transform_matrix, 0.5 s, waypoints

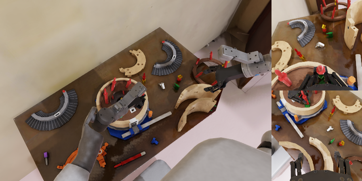R 257 -429 250, 53 42 -74, 67 -74 7, 72. L 418 -235 133, 13 -86 -49, -98 -4 -18, 13. Camera 130 48 901, 37 -31 -88, -65 -76 0
right matrix: 0.516 0.670 0.534 0.257 0.529 -0.739 0.417 -0.429 0.674 0.067 -0.736 0.250; gripper: 0.072
left matrix: -0.131 -0.983 0.127 0.418 -0.504 -0.045 -0.862 -0.235 0.854 -0.177 -0.490 0.133; gripper: 0.013

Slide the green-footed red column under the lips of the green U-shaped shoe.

right matrix: 0.520 0.667 0.534 0.256 0.528 -0.742 0.412 -0.428 0.671 0.068 -0.738 0.250
left matrix: -0.131 -0.984 0.125 0.413 -0.505 -0.042 -0.862 -0.238 0.853 -0.176 -0.491 0.132; gripper: 0.000
